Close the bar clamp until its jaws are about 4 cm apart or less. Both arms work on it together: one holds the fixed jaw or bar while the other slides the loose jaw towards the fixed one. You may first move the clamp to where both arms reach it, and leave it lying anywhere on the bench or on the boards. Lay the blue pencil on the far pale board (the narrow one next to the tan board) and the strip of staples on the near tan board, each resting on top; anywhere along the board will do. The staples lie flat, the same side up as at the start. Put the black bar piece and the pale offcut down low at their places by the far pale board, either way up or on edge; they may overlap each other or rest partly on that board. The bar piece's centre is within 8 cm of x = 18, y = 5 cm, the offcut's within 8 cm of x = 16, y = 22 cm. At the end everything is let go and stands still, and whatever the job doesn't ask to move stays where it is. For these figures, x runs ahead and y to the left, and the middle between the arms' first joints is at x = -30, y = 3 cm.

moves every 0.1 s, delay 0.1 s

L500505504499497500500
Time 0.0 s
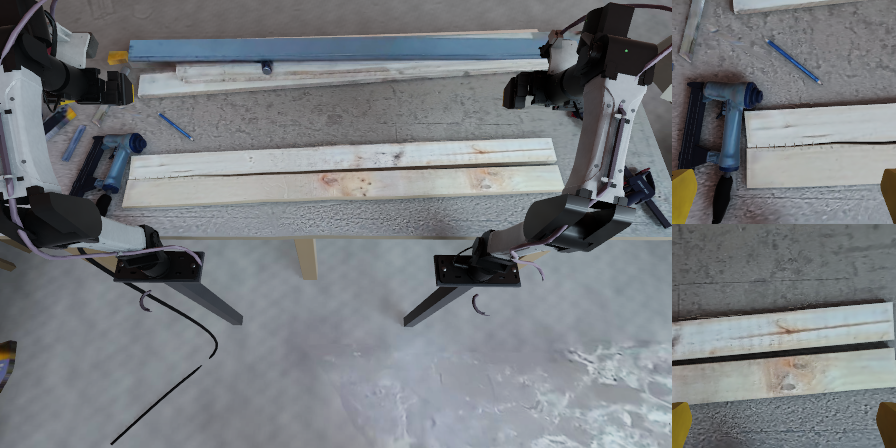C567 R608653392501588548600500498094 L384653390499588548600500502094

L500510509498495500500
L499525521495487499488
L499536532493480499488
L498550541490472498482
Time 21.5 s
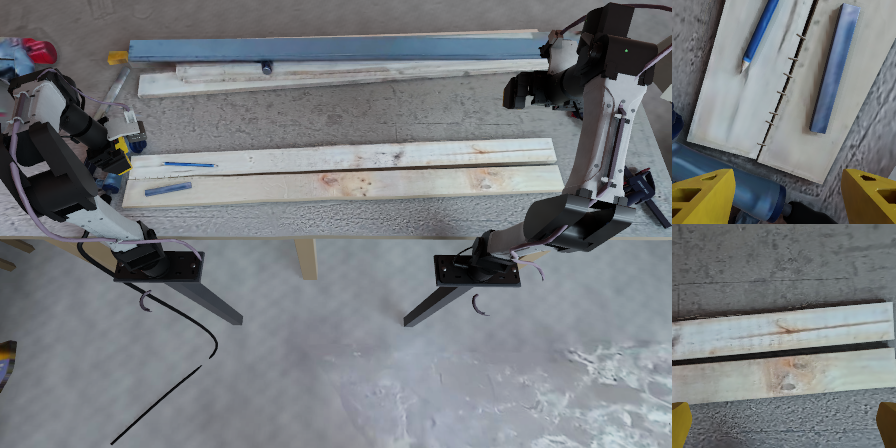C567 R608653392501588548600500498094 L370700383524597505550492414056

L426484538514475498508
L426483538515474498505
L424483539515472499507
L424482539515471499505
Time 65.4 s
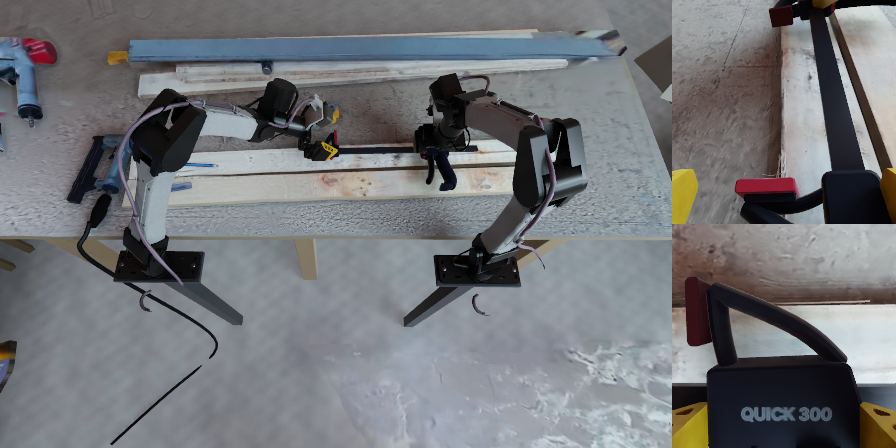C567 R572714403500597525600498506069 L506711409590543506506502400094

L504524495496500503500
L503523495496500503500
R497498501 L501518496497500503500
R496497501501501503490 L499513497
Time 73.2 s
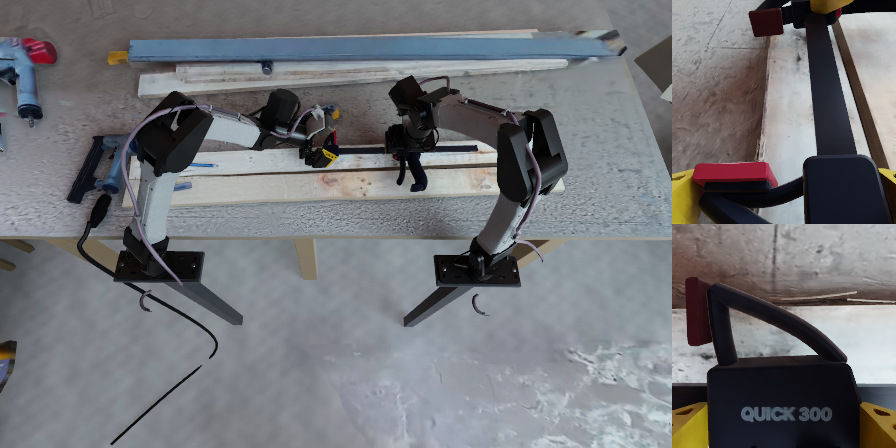C567 R549714401500597526600499506069 L506717406589545505506499400082

R450502500
R450502500
R452503500 L500502501
R453504501 L500503501
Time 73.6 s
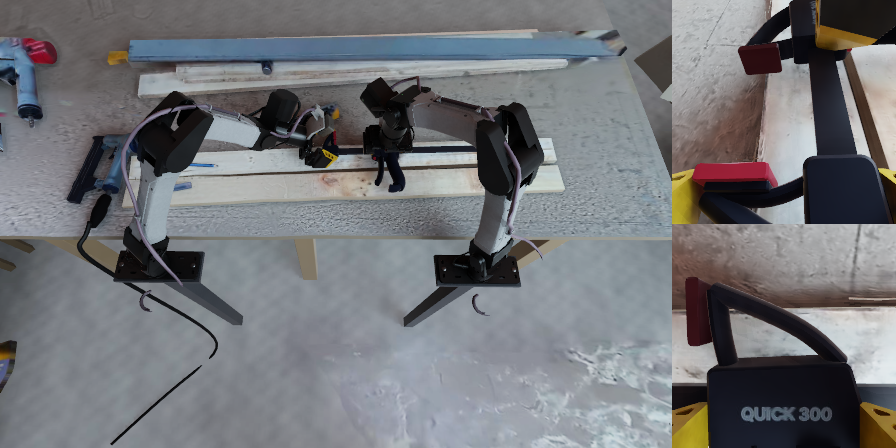C567 R535714401499597525600499506069 L506717406589546505507498400082

R460505501 L500504501
R466506501 L500505501
R475506502502501498490 L500504501
R480505502503501498490 L501503501
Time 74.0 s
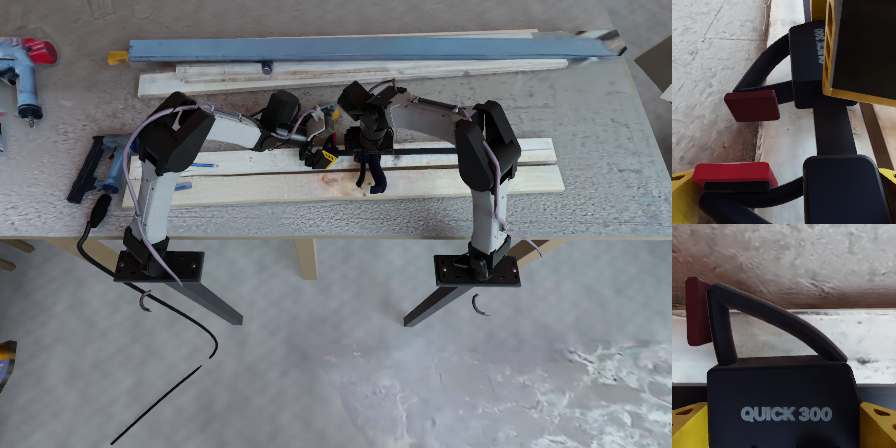C567 R524716400498597524600500507069 L506719406589546505507497400082

R486503502503501498490
R491502502503501498490
R493501503503501498490
R493501503503501498490 L500498501
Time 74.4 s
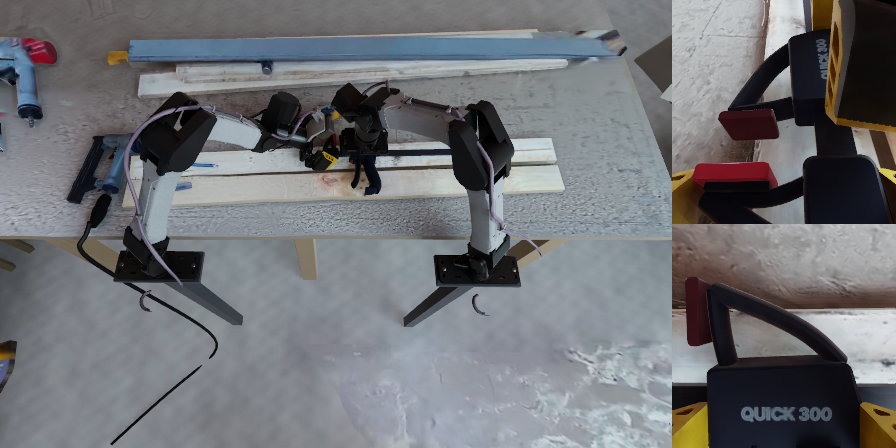C567 R523717400498597523600500506069 L506720406589546505507497400082

R493501503503501498490
R493501503503501497490
R496502503503501497490
R500502503502501497490
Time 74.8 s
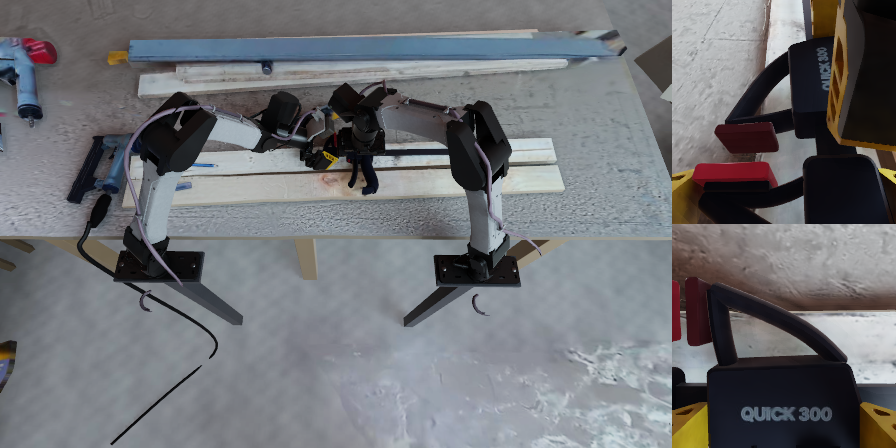C567 R520716400498597525600501506069 L506719406589545505507498400082

R504502503502501497490
R504502503502501497490
R504505502 L499502499
R504507502 L499504499
R504507502 L499504499500500501514
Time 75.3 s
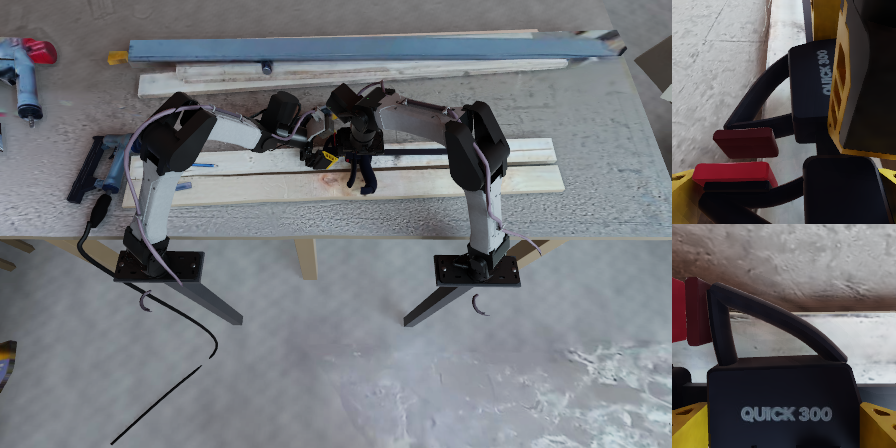C567 R520716400498597525600500506069 L506719406589545505506499400082

R504507501 L499504499500500501513
R504506501 L499503498499500501511
R509505501500498496490 L499503496
R512504503501498495490 L499503495
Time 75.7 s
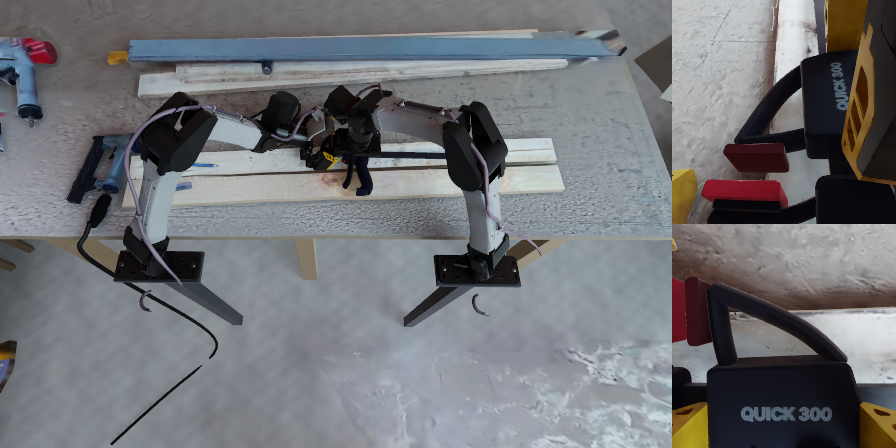C567 R518717400496597525600503503069 L506719407589545508508501400093

R512503504501497495490 L499503494
R512503504501497495514 L495501494
R511503503501497495513 L490498495
R510503502501498495511 L477489494
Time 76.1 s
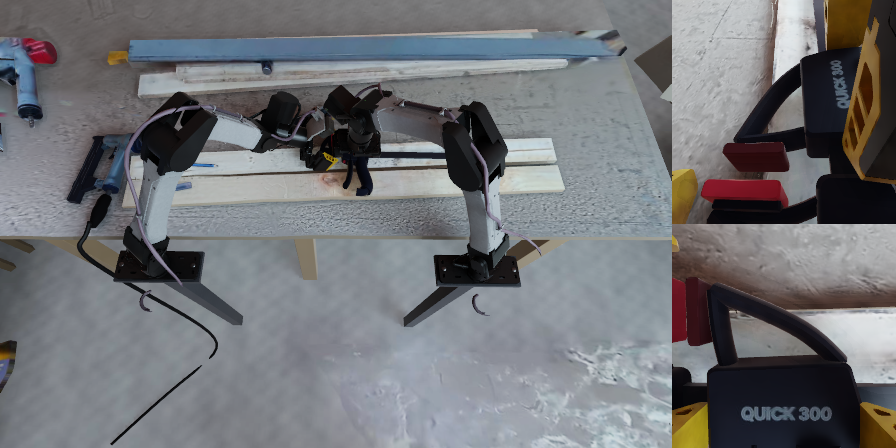C567 R519717400498597526600501505081 L505720407589546507508500400093

R507504499 L465479495
R504489497500500501500 L455461497
R503473497502500503500 L451442502504501495500
R504457498502500503500 L456436501506502494500
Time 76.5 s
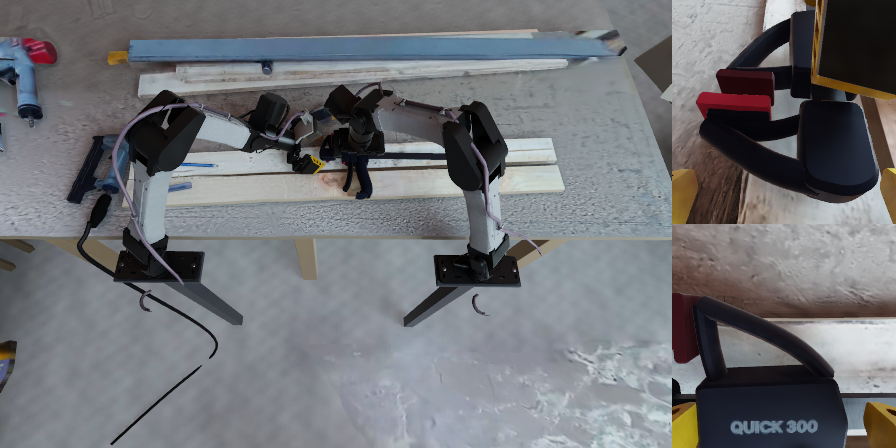C567 R520716401499596527600500507081 L493717405586550506509495401093

R504445499502501503500 L463440498505503494500
R508442502501501503500 L471453495504504495500
R513446502500501501500 L475462494503504496500
R516456501 L482471494502503497500
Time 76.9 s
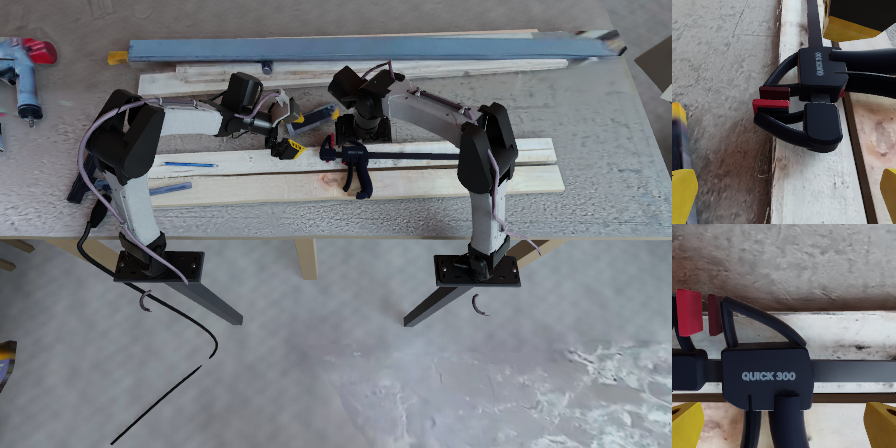C567 R522700400499596527600499506081 L483704406587548507509497400093

R514464501499500501500 L487475495502503496500
R511475499 L492479496502502496500
R506483499 L493482497502502496500
R503490496 L494484497502502497500
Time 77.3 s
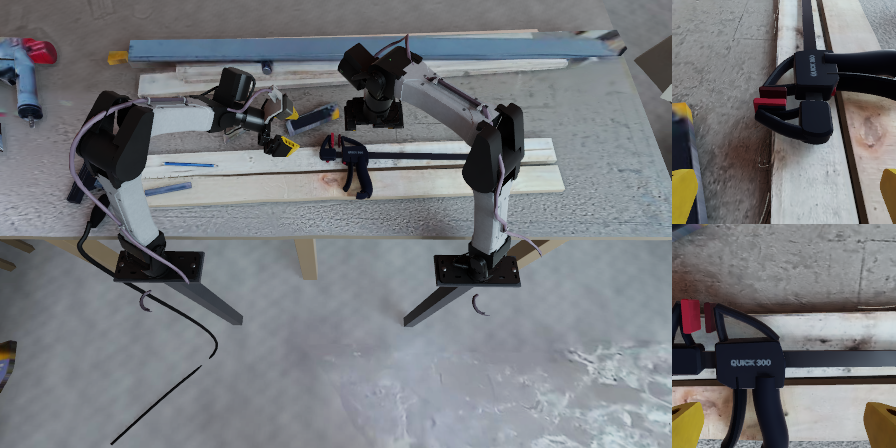C567 R527689402501596527600498506081 L480701405588548506508498400093

R501494495 L495484497502501497500
R500494495 L495484497502501497500
R500495495 L495484498502501497500
R500495496 L496487498501501497500
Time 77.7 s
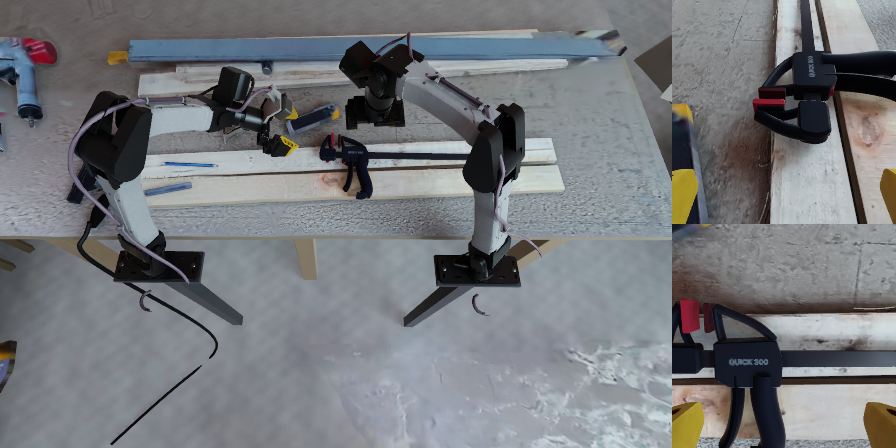C567 R528689402501596527600497506081 L480699405588547506507499400093

R500495496 L497494498
R500495496 L499500497
R499497497 L500502498
R498499498
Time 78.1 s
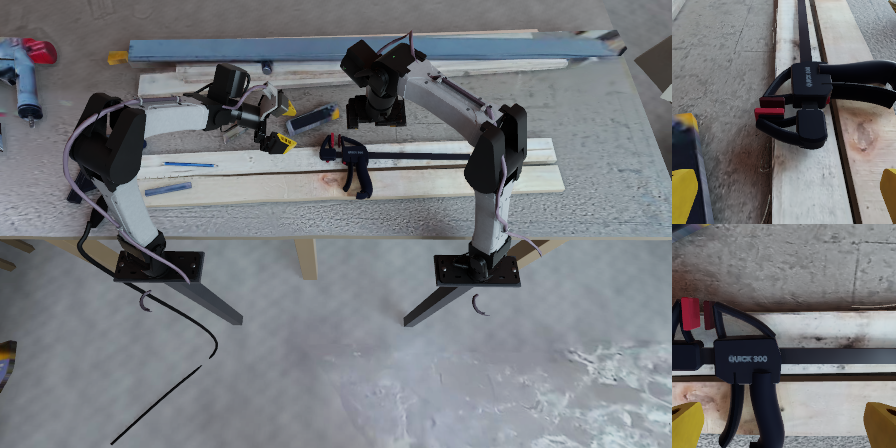C567 R528688401500596527600498506081 L479697404589545505506499400093

R499500498
R499501499
hold
hold
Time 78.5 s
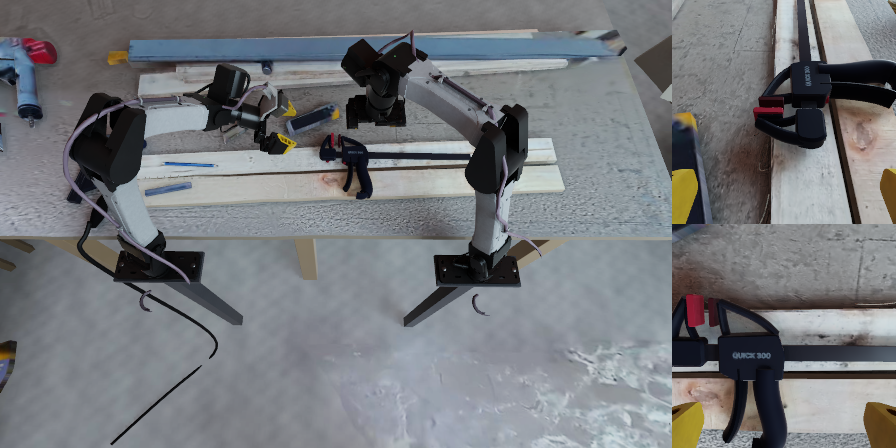C567 R527688401499596526600499507081 L479697404589545505506499400093

hold
hold
hold
hold
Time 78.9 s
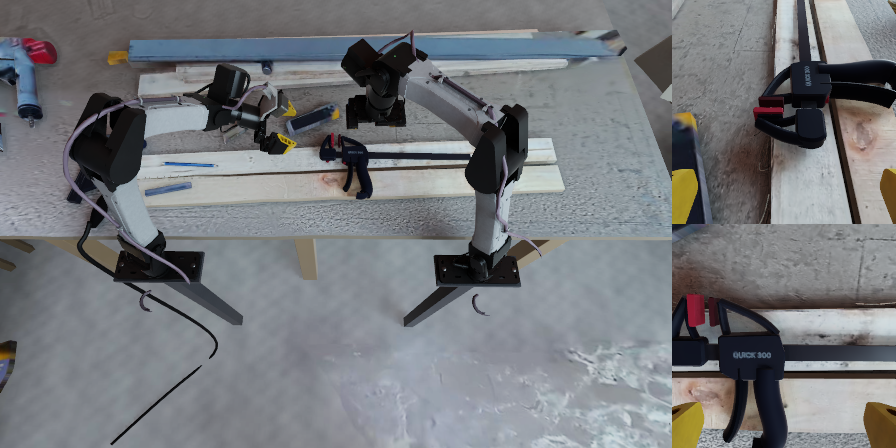C567 R527688401499596526600500507081 L479697404589545505506499400093

hold
hold
hold
hold
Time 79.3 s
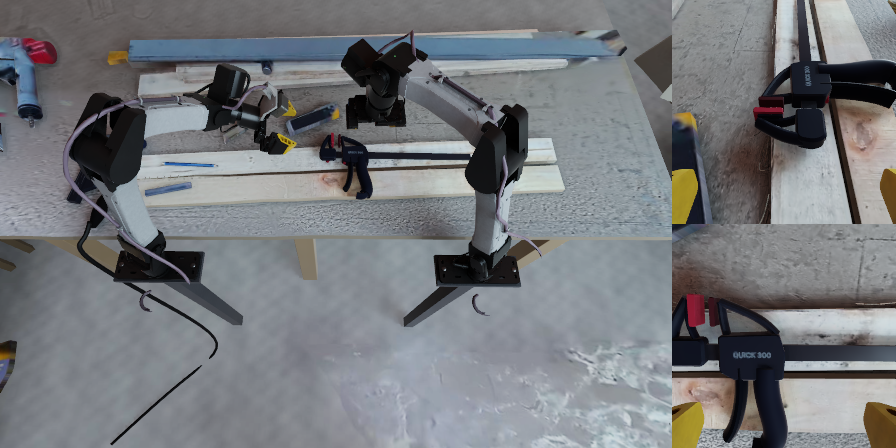C567 R527688401499596526600500507081 L479697404589545505506499400093

hold
hold
hold
hold
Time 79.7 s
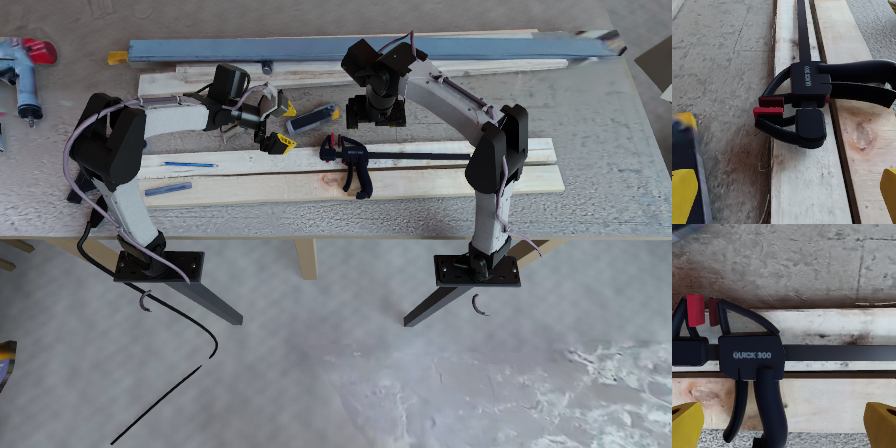C567 R527688401499596526600500506081 L479697404589545505506499400093

done
